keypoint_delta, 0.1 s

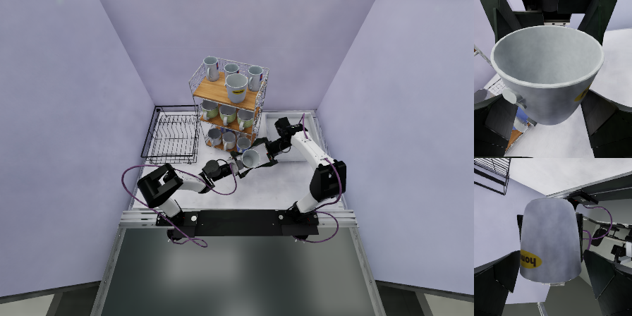R 77 726 419, -76 64 -12, 42 34 -84, 91. L 49 762 421, 91 -8 40, 40 35 -84, 77. Camera 956, -1 87 50, 100 1 0

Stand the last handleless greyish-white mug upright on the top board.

R521483502498500504501504497 L461489489482481543511512473
